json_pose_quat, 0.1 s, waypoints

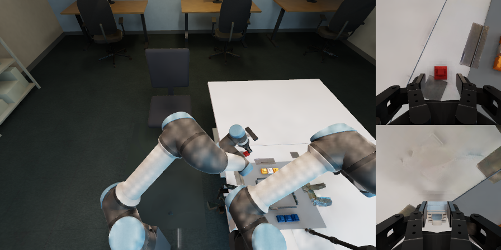R 483 -730 49, 27 30 -91, -75 66 0, 29. L 551 -331 109, 22 -45 -87, -90 -44 0, 47. Camera -82 32 1067, 64 2 -76, 4 -100 0
{"right": {"position": [0.483, -0.730, 0.049], "rotation": [0.189, -0.401, 0.892, 0.085], "gripper": 0.029}, "left": {"position": [0.551, -0.331, 0.109], "rotation": [0.135, 0.820, -0.510, 0.221], "gripper": 0.047}}

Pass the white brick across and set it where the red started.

{"right": {"position": [0.484, -0.729, 0.047], "rotation": [0.191, -0.399, 0.893, 0.085], "gripper": 0.000}, "left": {"rotation": [0.135, 0.821, -0.509, 0.221]}}
